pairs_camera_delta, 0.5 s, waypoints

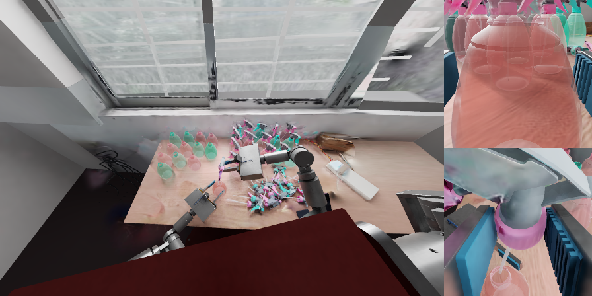R 10 85 570, -90 22 37, 7 -78 63, 30. L -23 213 675, 69 -57 44, 72 54 -43, 67. Base. Head -11 51. Camera 754, 0 -62 -78

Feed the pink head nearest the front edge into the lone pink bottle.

R: position x=+0 y=+3 z=+2 rotation rx=+0.6 ry=+0.0 rz=+0.2 grip=-7 | L: position x=+0 y=+0 z=+0 rotation rx=+0.0 ry=-0.1 rz=+0.0 grip=-7 | base forward=+0 left=+0 turn_left=+0.0 | head pan=+0.1 tilt=-0.1
